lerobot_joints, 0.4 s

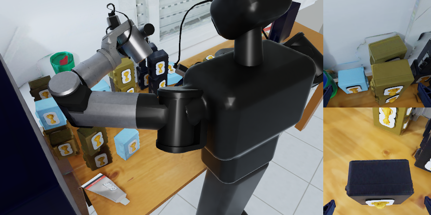R joints -38 -52 53 -127 -28 53 -56, 375 -22 144, 52 55 -66, 73 -69 0, 103. L joints -69 71 -45 -126 44 78 20, 513 173 362, 81 -7 -58, -9 -100 0, 102. Camera -360 473 992, 59 -35 -73, -50 -86 0
{"right_j1.pos": -37.6, "right_j2.pos": -51.7, "right_j3.pos": 53.2, "right_j4.pos": -127.3, "right_j5.pos": -27.6, "right_j6.pos": 53.0, "right_j7.pos": -56.3, "right_grip.pos": 100, "left_j1.pos": -69.0, "left_j2.pos": 70.8, "left_j3.pos": -45.0, "left_j4.pos": -126.2, "left_j5.pos": 43.9, "left_j6.pos": 78.5, "left_j7.pos": 20.5, "left_grip.pos": 99}

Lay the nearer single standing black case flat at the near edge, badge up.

{"right_j1.pos": -40.2, "right_j2.pos": -43.9, "right_j3.pos": 56.0, "right_j4.pos": -115.5, "right_j5.pos": -26.0, "right_j6.pos": 49.5, "right_j7.pos": -58.7, "right_grip.pos": 100, "left_j1.pos": -69.0, "left_j2.pos": 70.8, "left_j3.pos": -45.0, "left_j4.pos": -126.2, "left_j5.pos": 43.9, "left_j6.pos": 78.5, "left_j7.pos": 20.5, "left_grip.pos": 100}
